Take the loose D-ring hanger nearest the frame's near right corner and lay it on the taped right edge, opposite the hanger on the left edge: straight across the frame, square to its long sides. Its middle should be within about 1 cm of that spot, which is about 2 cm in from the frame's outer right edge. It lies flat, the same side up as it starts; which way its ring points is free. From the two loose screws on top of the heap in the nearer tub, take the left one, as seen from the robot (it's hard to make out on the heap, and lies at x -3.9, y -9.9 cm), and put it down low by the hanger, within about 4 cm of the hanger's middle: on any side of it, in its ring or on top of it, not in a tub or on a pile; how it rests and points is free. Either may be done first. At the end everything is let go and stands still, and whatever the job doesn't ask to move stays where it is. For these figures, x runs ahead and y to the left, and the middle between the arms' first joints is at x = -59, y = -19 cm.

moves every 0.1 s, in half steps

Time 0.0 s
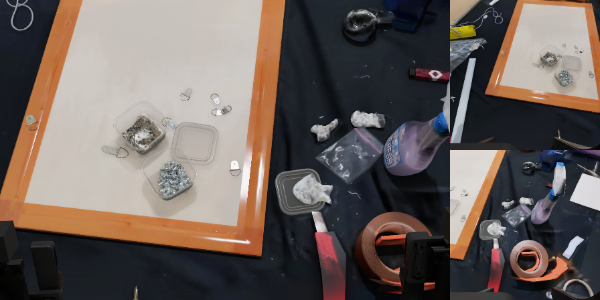C565 R560656284500570572600497502073 L441655280496566575600500505074

R479514517500500500494
R460528534500500500494
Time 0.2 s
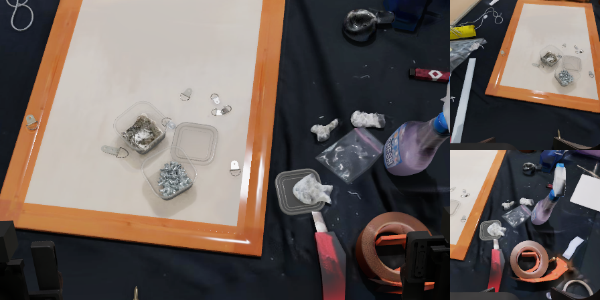C565 R559656285500569572600497503067 L441655280496566575600500505074

R454536542
R452550552496502502496
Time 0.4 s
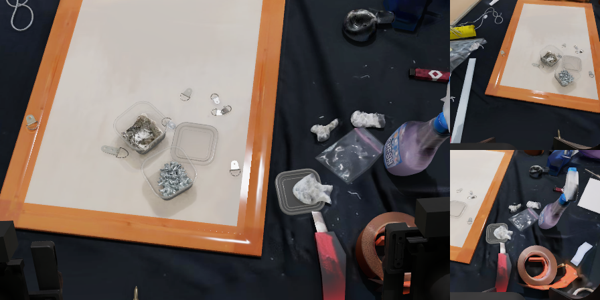C565 R554658289498569572600497505066 L441655280496566575600500505074

R454556554494504500494
R449558558496504500500
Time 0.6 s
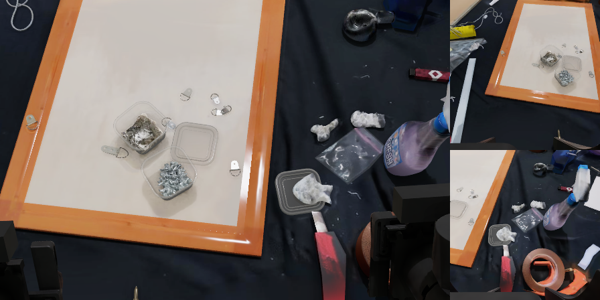C565 R552661291498570572600497505056 L441655280496566575600500505074

R462544544
R462536546500506500492
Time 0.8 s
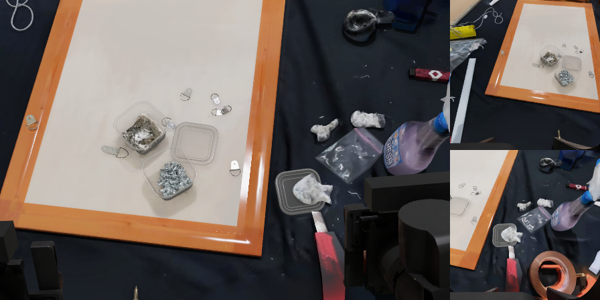C565 R547666295497572570600497507061 L441655280496566575600500505074

R460532550502506500492
R449540560
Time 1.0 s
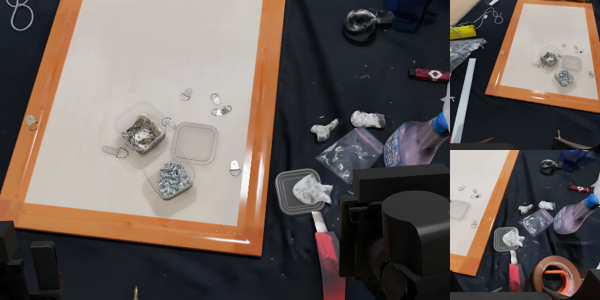C565 R543668299498571570600497506051 L441655280496566575600500505074

R458538546
R460540546500506502493
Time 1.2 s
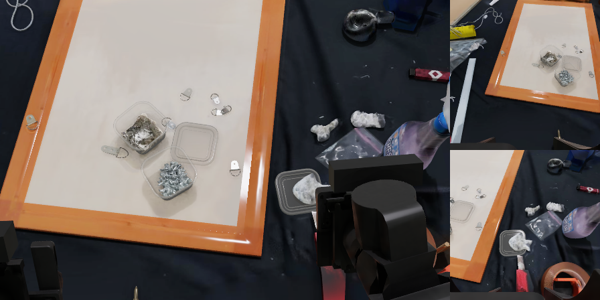C565 R539672302497571570600497507052 L441655280496566575600500505074

R458538550500506502493
R447542560
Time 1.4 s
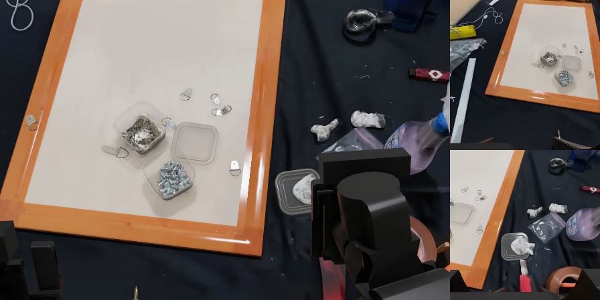C565 R536674306497571570600498506045 L441655280496566575600500505074

R456538546
R456542542498504500493
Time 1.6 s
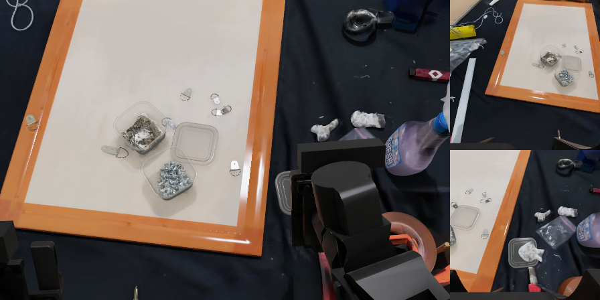C565 R531677310497571570600498507045 L441655280496566575600500505074

R456542546498504500493
R447546558
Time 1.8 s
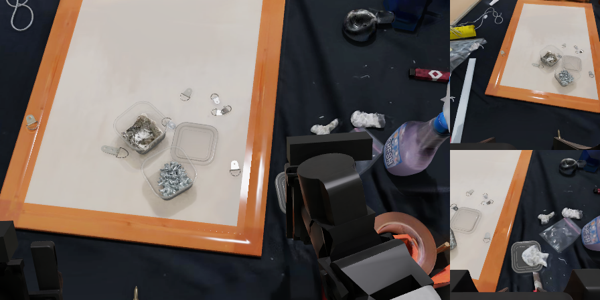C565 R528679313497571570600498506037 L441655280496566575600500505074

R456542542
R458548538496502500494
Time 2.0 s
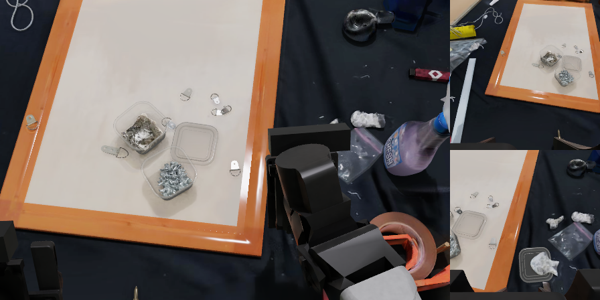C565 R524682317496571570600499507038 L441655280496566575600500505074

R458550542496504498494
R448554554
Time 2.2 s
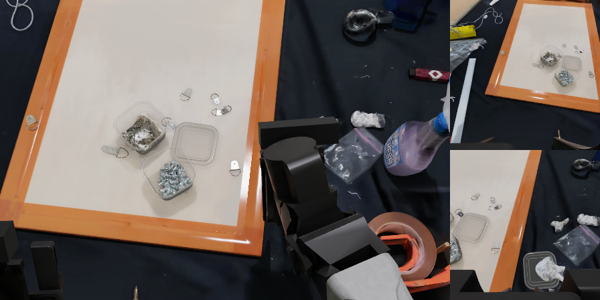C565 R520684321496571570600499507031 L441655280496566575600500505074

R458550538
R465556528494502498500
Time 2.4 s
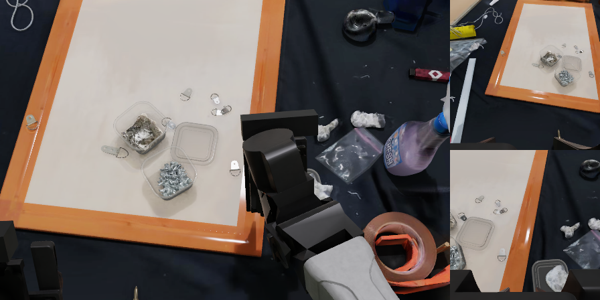C565 R516687324496571570600499507033 L441655280496566575600500505074

R473556525
R475554531
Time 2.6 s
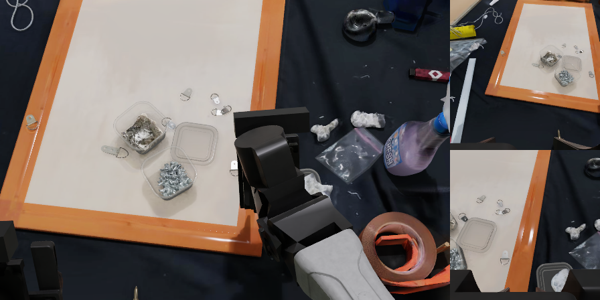C565 R514689327496571570600499507033 L441655280496566575600500505074

R477554525
R481550515
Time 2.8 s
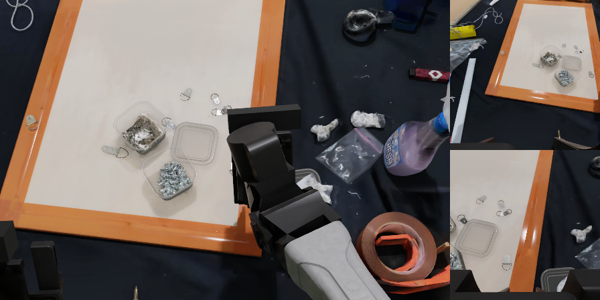C565 R512692329496572570600499507033 L441655280496566575600500505074

R485544511
R489538512
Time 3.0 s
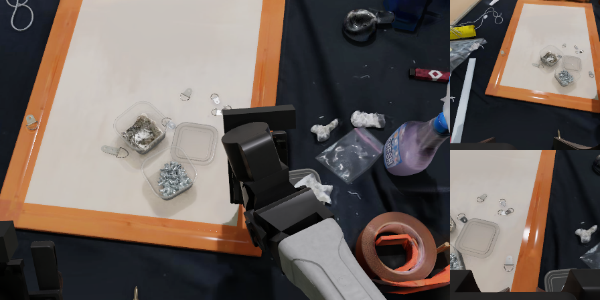C565 R511694329496572569600499507033 L441655280496566575600500505074

R489536512
R490538510
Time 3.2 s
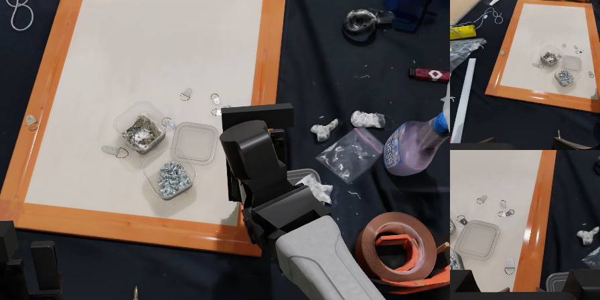C565 R510694331496572570600499507033 L441655280496566575600500505074

R490540508
R492542506
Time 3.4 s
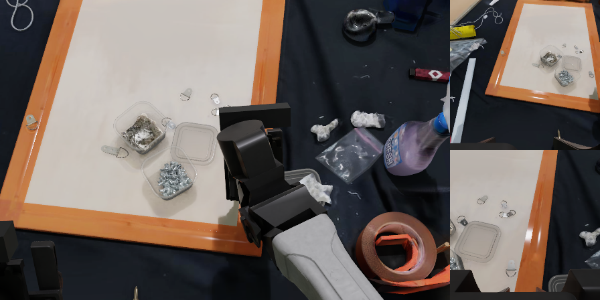C565 R510695331496571570600499507033 L441655280496566575600500505074

R492542506
R496536504
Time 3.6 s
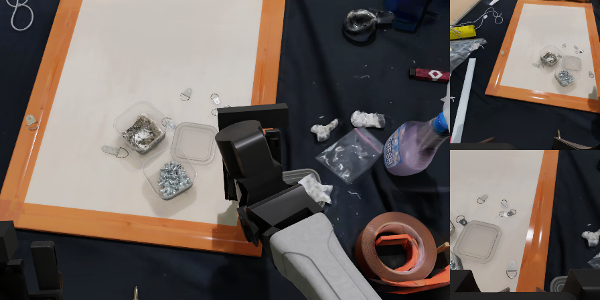C565 R509696332496572570600499507033 L441655280496566575600500505074

R496530502
R498526500
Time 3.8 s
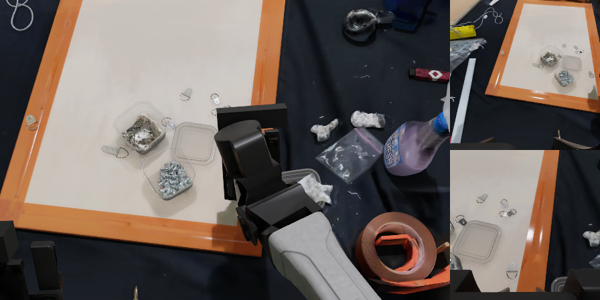C565 R509697332496572570600499507033 L441655280496566575600500505074

R498526498
R498526498
R498528498
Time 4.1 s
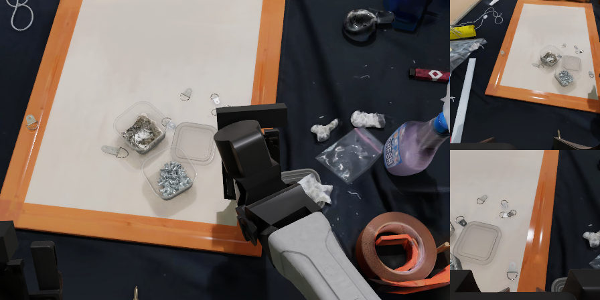C565 R509698332496572570600499506033 L441655280496566575600500505074

R500526496
R500518498
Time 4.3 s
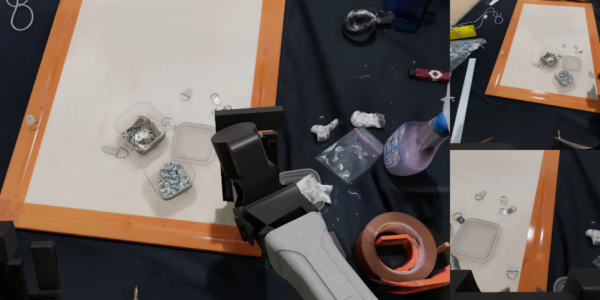C565 R509700332497572569600498506033 L441655280496566575600500505074

R502508498
hold
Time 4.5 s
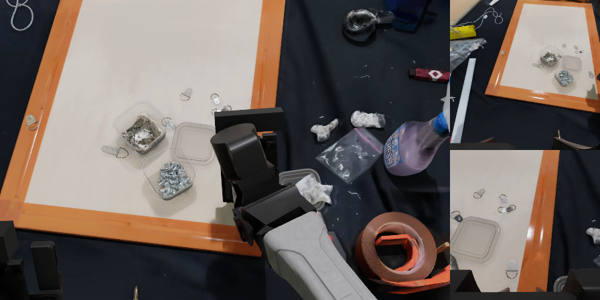C565 R509700332498573569600498506033 L441655280496566575600500505074

hold
hold
R494502510
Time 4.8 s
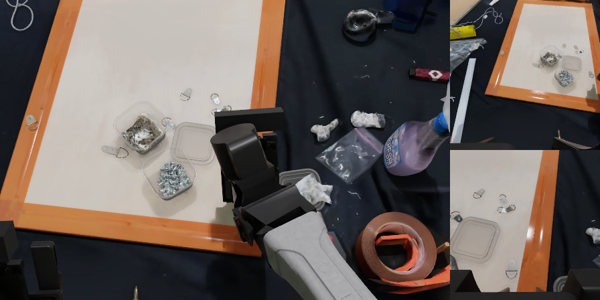C565 R509700332498573569600498506033 L441655280496566575600500505074

R485504519
R481508527
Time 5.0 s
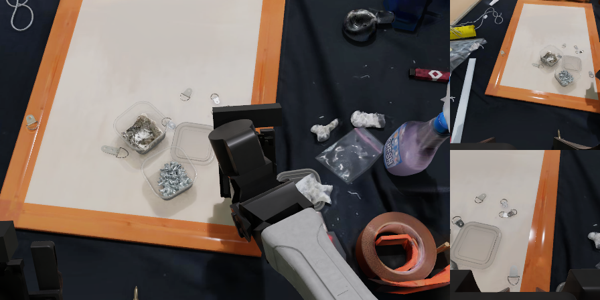C565 R507700335497571570600499506033 L441655280496566575600500505074

R479514523
R485522511494498498500
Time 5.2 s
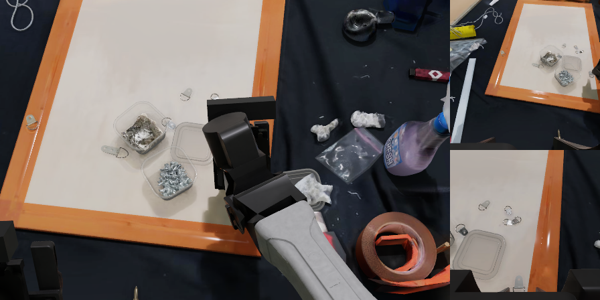C565 R505700338497570571600499506033 L441655280496566575600500505074

R490526506492498498500
R496526498492500498500
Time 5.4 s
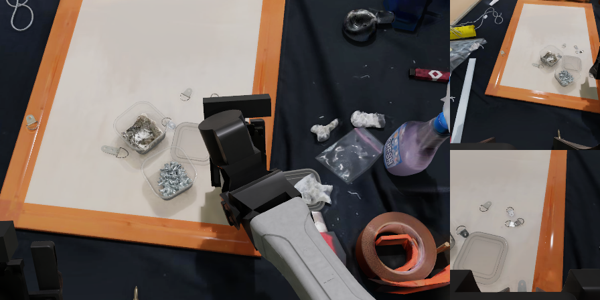C565 R504701339497571571600499506033 L441655280496566575600500505074

R498526496492500498500
R500522492494500498500
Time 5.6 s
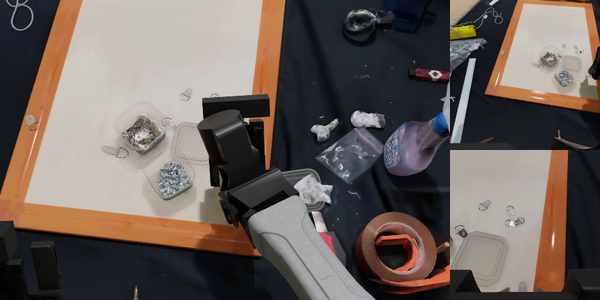C565 R504703339497571570600499506033 L441655280496566575600500505074

R500520492
R500516492
